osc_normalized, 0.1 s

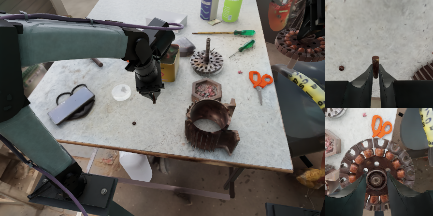R 369 -238 276, 61 12 -78, 19 -98 0, 30. L 298 139 82, 37 2 -93, 21 -98 6, 8. Camera -86 6 564, 57 16 -81, 17 -98 -8

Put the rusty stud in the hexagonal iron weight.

[0.000, 0.000, 0.000, 0.000, 0.000, 0.000, 1.00, 0.070, -0.137, -0.001, 0.036, 0.050, -0.018, 1.00]
